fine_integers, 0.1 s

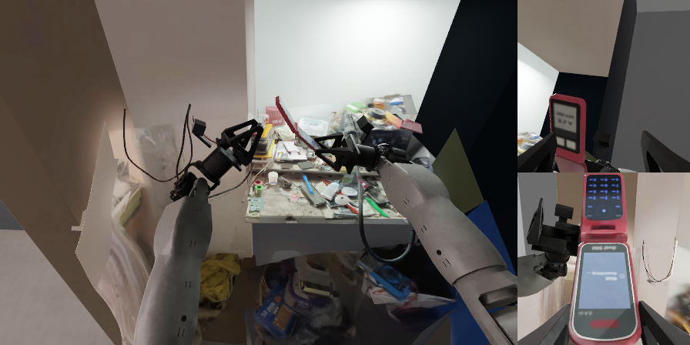R 748 -94 233, 4 98 21, 100 -5 3, 52. L 685 73 320, 29 -72 63, -96 -22 19, 69. Base. Camera 153 60 574, 81 1 -58, 1 -100 0
74835,-9444,23252,-10685,-10537,-13627,5166,68500,7342,31975,8932,-4593,15835,6891,0,0,0

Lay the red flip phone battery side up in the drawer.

74810,-9004,24177,-9919,-9766,-14090,4100,69776,6186,32965,7755,-4822,15575,6880,3,0,3
